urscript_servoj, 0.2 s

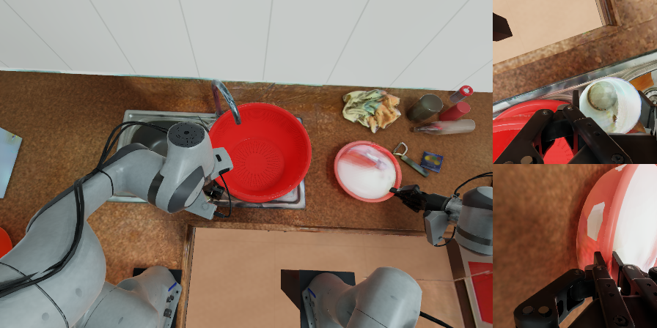R joints 59 -36 -116 -143 19 144 -32, 366 -556 75, 47 54 -70, 49 49 72, 12. L joints -20 -22 -8 -153 -7 123 -6, 303 136 197, -15 5 -99, 32 95 0, 59. Camera 154 2 950, 32 0 -95, 4 -100 1
servoj([1.0343, -0.6250, -2.0205, -2.4903, 0.3368, 2.5180, -0.5653]) # right
rq_move(220) # right
servoj([-0.3543, -0.3823, -0.1461, -2.6760, -0.1153, 2.1468, -0.1082]) # left
rq_move(83) # left

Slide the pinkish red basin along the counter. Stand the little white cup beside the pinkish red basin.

servoj([1.0498, -0.6455, -2.0328, -2.5075, 0.3372, 2.5817, -0.5862]) # right
rq_move(254) # right
servoj([-0.3872, -0.2610, -0.1976, -2.5505, -0.1190, 2.1082, -0.1581]) # left
rq_move(202) # left
